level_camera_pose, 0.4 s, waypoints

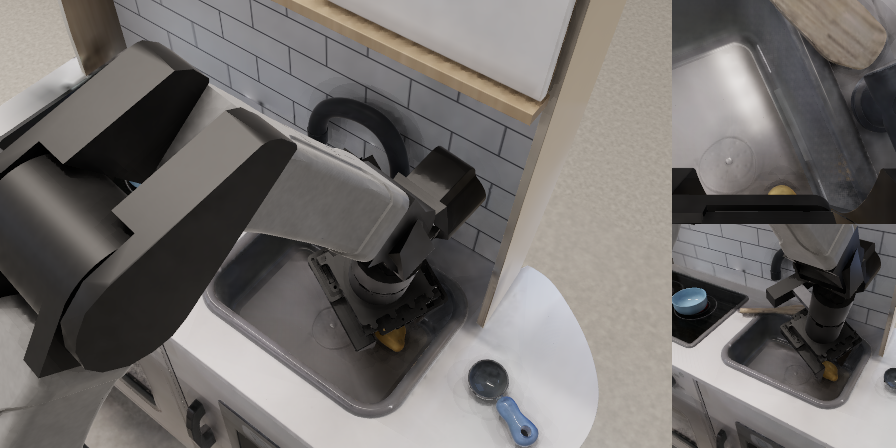R 59 658 362, -2 93 36, 88 -15 45, 50. Camera 677, 0 80 60, 100 0 0
R515665340498593536588485545050

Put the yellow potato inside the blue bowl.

R514665340497593536588485545000
